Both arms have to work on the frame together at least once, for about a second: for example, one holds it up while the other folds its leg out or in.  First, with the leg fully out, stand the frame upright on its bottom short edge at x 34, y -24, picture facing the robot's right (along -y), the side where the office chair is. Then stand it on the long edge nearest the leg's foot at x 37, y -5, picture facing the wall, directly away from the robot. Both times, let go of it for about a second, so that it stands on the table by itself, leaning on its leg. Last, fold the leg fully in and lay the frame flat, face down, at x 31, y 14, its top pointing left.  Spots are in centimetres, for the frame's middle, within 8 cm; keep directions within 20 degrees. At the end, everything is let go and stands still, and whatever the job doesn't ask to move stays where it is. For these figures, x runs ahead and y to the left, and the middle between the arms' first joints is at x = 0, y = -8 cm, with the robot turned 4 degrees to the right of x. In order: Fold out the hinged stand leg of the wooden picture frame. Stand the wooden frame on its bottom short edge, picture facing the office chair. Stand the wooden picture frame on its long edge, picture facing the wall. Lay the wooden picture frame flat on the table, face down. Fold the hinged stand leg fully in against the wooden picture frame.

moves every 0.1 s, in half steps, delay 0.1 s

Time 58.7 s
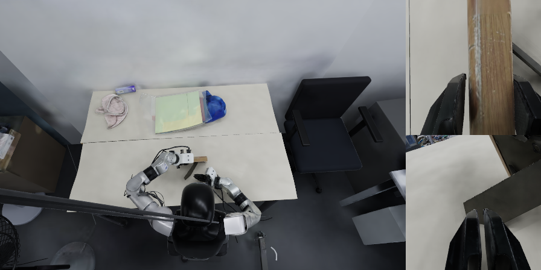C561 R486782343407515533536523591002e555765293 L481771363554578530505533406028e427731315

L497504500498498501540
L497504500498498501540
L499500498499500498540
L507492500500504497527
L506492501502502499513
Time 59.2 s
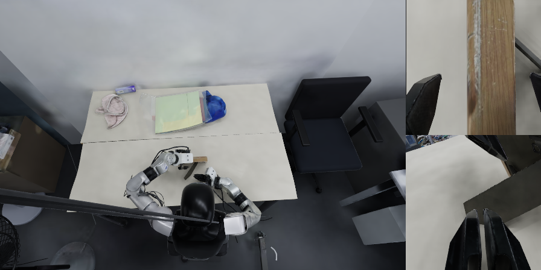C561 R486782343407515533536523591002e555765293 L480773363552580530507532405072e427731315

L503494500502500499505
L503494500
L503494500
hold
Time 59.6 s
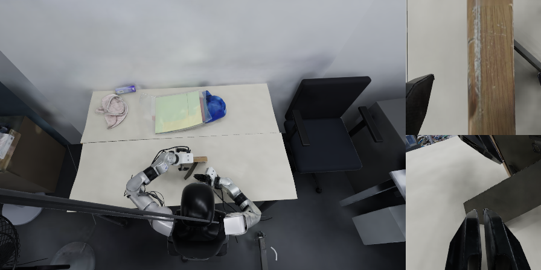C561 R486782343407515533536523591002e555765293 L480772363553579530506532406080e427731315

hold
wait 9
L500500500500500500460
L500500500500500500460
L500500500500500500460
